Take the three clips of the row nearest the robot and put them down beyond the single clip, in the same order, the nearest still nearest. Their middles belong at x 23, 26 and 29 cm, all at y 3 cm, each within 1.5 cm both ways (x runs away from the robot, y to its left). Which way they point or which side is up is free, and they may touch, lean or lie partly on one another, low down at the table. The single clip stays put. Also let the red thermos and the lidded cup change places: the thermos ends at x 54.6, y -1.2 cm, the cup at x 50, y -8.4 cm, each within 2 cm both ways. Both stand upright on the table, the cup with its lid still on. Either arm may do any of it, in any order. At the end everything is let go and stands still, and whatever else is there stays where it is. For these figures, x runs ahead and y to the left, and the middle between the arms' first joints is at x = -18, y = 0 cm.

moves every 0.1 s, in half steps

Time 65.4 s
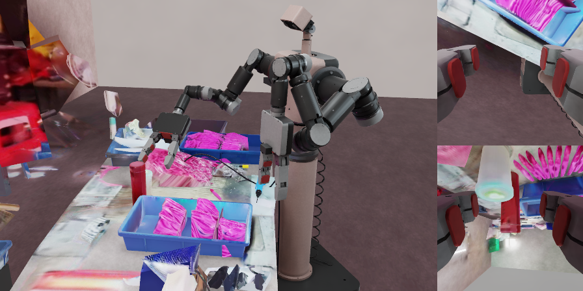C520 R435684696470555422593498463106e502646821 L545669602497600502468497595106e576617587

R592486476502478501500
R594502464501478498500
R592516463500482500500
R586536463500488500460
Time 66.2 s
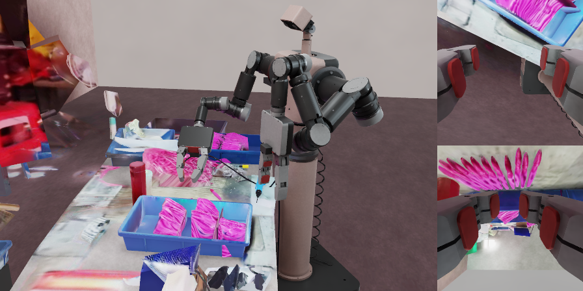C520 R470698681486555418598498482037e514658816 L545669602497600502468497595106e576617587

R573562458498494499500
R555548467
R540536478498496499500
R521516490
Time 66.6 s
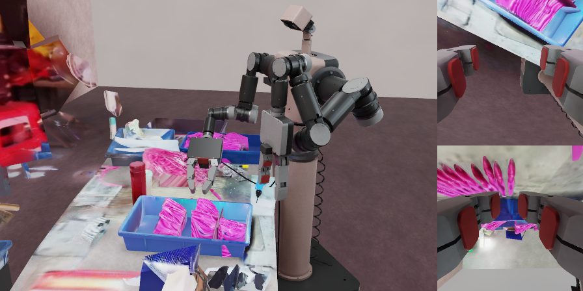C520 R480706674488554416599498485036e522663812 L545669602497600502468497595106e576617587

R505506498
hold
hold
hold
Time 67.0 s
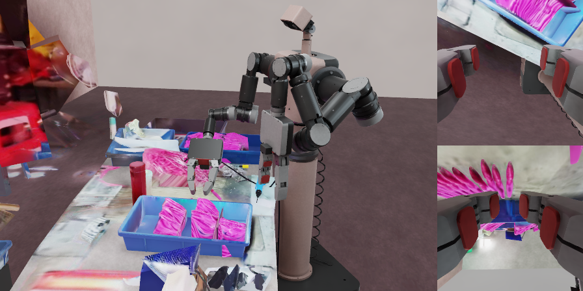C520 R480707674489554416599498485038e522663812 L545669602497600502468497595106e576617587

hold
hold
hold
hold
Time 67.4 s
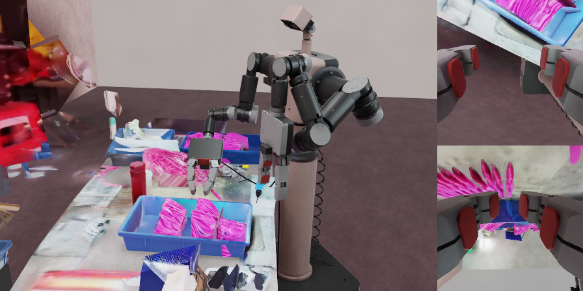C520 R480707674489554416599498485037e522663812 L545669602497600502468497595106e576617587

hold
hold
hold
hold
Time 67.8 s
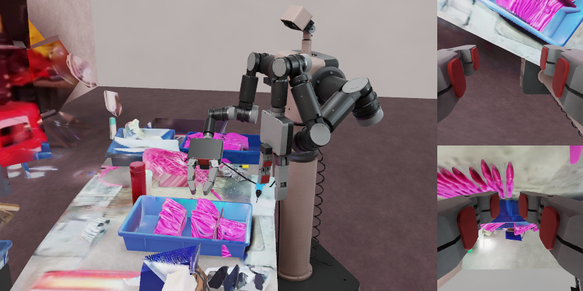C520 R480707674489554416599498485036e522663812 L545669602497600502468497595106e576617587

hold
hold
hold
hold
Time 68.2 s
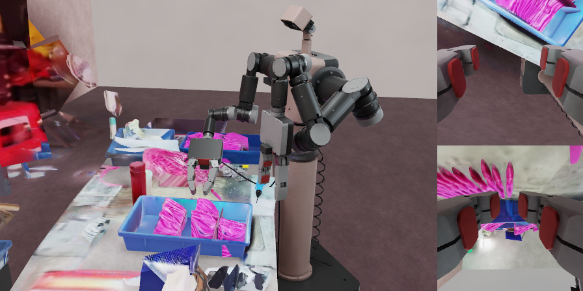C520 R480707674489554416599498485037e523663812 L545669602497600502468497595106e576617587

hold
R509516480500502500474
R517534459500502500474
R514534467
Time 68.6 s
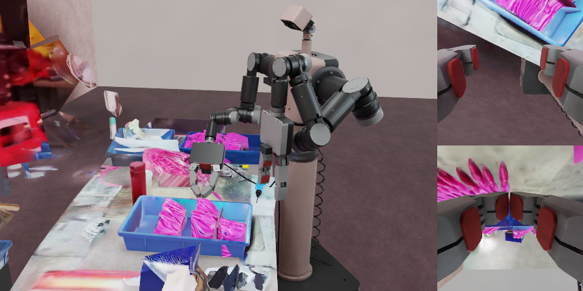C520 R482711669488554416599497484010e525664808 L545669602497600502468497595106e576617587

R504526482
R503516492
R505508498e515506493
R511508500e522508493
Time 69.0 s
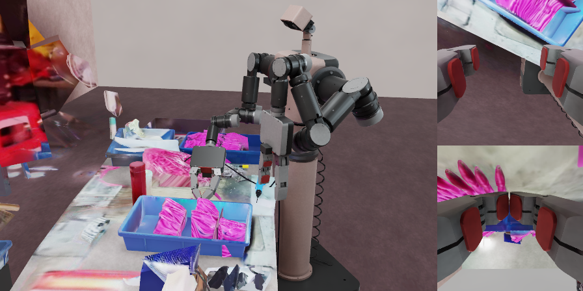C520 R483713667488553416599498484011e527664806 L545669602497600502468497595106e576617587

R517508500
R523506500
R529504502
R527502501
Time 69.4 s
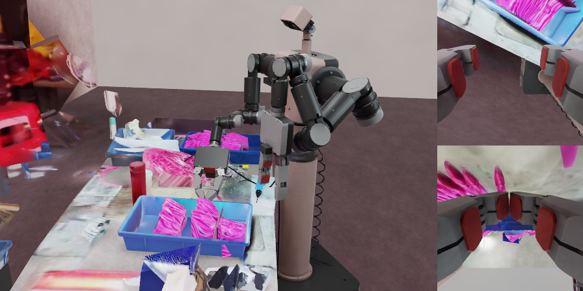C520 R487713667487552416599499484011e531666806 L545669602497600502468497595106e576617587

R523502500
R513490500
R506476502
R494480504e505500493
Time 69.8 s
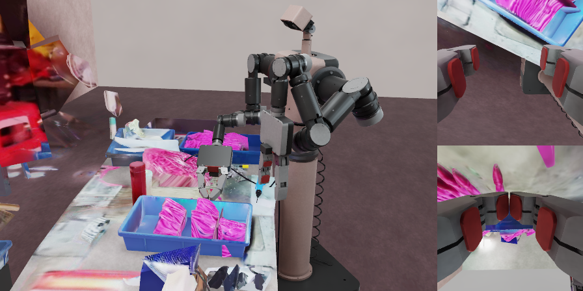C520 R490712668488554417599498484011e533667806 L545669602497600502468497595106e576617587

R483486505e500498494
R483496505500500500527
R486504503500500500527
R492504504500500500509
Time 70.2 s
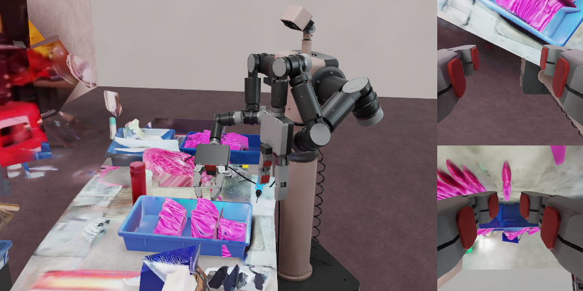C520 R487711669488554416599497484037e532667805 L545669602497600502468497595106e576617587

R497502501
hold
hold
hold
